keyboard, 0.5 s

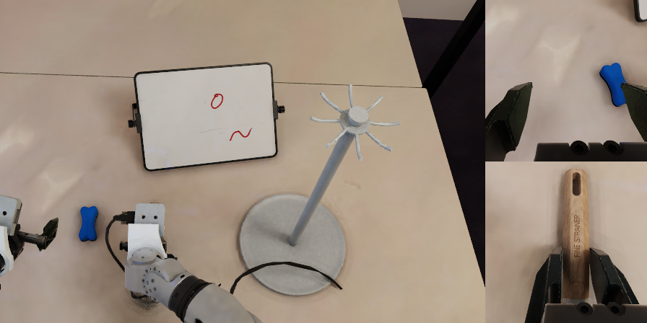R -73 903 358, -2 78 62, 100 0 3, 23. L -276 824 362, 17 55 82, 98 -2 -19, 81. Camera 917, 9 85 51, 99 -11 0

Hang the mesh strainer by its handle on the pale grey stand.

R> d5 r33 s1 i4 x23
